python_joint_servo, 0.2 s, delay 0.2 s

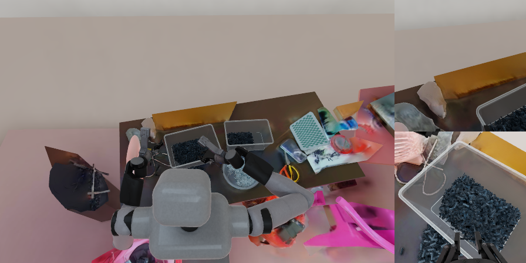R joints 33 57 -53 -122 59 48 -1, 387 -50 172, 39 56 -73, 82 -58 -1, 23. L joints 8 17 3 -125 -23 59 8, 469 216 192, 81 -11 -57, -14 -99 -2, 70. Camera -102 -24 1284, 50 0 -87, -1 -100 0
right.servo_j([0.571, 0.993, -0.930, -2.132, 1.033, 0.838, -0.016])
right.gripper.move(0.023)
left.servo_j([0.140, 0.305, 0.055, -2.189, -0.398, 1.026, 0.138])
left.gripper.move(0.070)

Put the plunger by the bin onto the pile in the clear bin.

right.servo_j([0.787, 0.706, -1.098, -1.742, 0.896, 0.955, 0.111])
right.gripper.move(0.021)
